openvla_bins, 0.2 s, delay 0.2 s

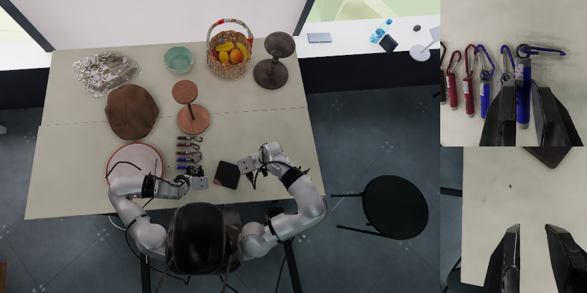R 141 73 875, -9 33 94, -31 -91 29, 22. L -106 114 955, 24 -19 95, 5 98 18, 12. Camera 989, 1 -30 -95

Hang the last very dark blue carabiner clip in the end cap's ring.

128 128 128 128 128 128 68 119 130 133 128 128 128 0
